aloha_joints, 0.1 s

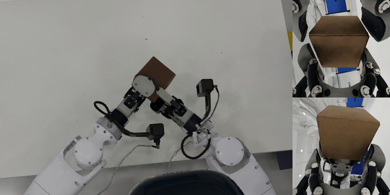R joints -82 -75 68 -95 15 -11 18, 454 -34 203, 76 64 9, 4 8 -100, 93. L joints 46 -54 -26 -94 142 4 -4, 485 -11 203, 66 -74 -14, -3 16 -99, 90. Camera 196 39 1297, 23 -4 -97, -17 -99 0
[0.807, -0.942, -0.456, -1.642, 2.476, 0.068, -0.071, 0.78, -1.438, -1.309, 1.185, -1.662, 0.261, -0.189, 0.310, 0.80]

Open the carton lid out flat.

[0.806, -0.942, -0.456, -1.642, 2.476, 0.069, -0.071, 0.43, -1.438, -1.310, 1.184, -1.663, 0.260, -0.186, 0.308, 0.70]
